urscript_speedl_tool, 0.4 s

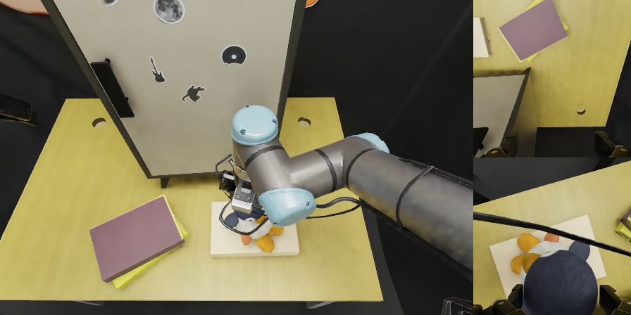R 27 663 287, 0 100 0, -96 0 29, 88. L -381 350 299, 0 89 45, -100 0 0, 88. Camera 902, -1 85 53, 100 1 0

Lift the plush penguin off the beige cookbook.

speedl(in_tool([0.000, 0.000, 0.011, 0.00, 0.00, 0.00]), a=5) # right
rq_move(0) # right
speedl(in_tool([0.000, 0.000, 0.000, 0.00, 0.00, 0.00]), a=5) # left
rq_move(0) # left
